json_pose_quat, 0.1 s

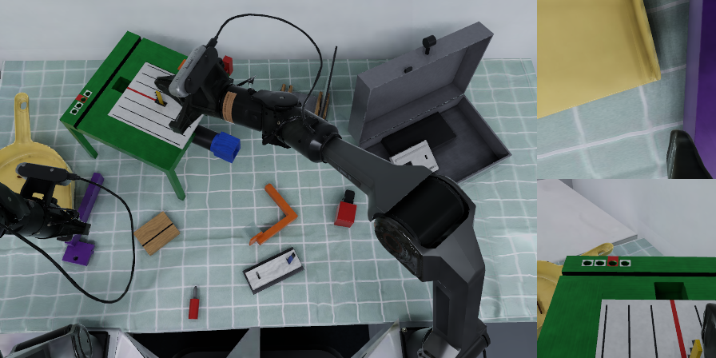R 417 154 232, 42 87 -26, 90 -43 1, 0. L 224 350 62, 20 -5 -98, -21 -98 1, 34. Camera 0 2 847, 37 -3 -93, -1 -100 3
{"right": {"position": [0.417, 0.154, 0.232], "rotation": [0.319, -0.671, -0.425, -0.516], "gripper": 0.000}, "left": {"position": [0.224, 0.350, 0.062], "rotation": [0.014, 0.989, -0.103, 0.101], "gripper": 0.034}}

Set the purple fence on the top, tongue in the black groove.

{"left": {"position": [0.228, 0.348, 0.039], "rotation": [0.014, 0.990, -0.099, 0.101]}}
